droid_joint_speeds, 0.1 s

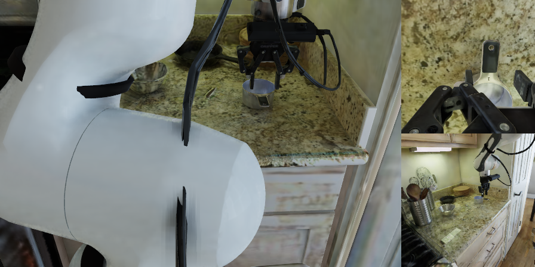R joints -23 25 -3 -109 2 135 -23, 567 -283 87, 0 -1 -100, 9 100 -1, 55. Camera -250 -54 522, 82 -8 -57, -9 -100 0

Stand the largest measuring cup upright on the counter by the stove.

[-0.01, 0.17, 0.01, 0.00, 0.01, 0.18, 0.00, 0.38]
